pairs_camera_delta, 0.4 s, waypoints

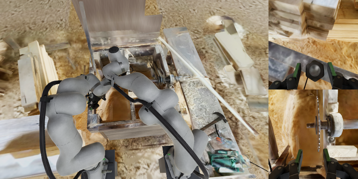R -128 -102 1267, 1 45 89, 99 -10 4, 50. L -383 144 1295, -59 65 48, -49 -76 43, 62. Camera 1230, -1 -49 -87

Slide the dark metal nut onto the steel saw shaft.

R: position x=+0 y=+0 z=+0 rotation rx=+0.1 ry=+0.0 rz=+0.0 grip=+1 | L: position x=+0 y=+2 z=+7 rotation rx=+0.2 ry=-0.1 rz=+0.2 grip=+1
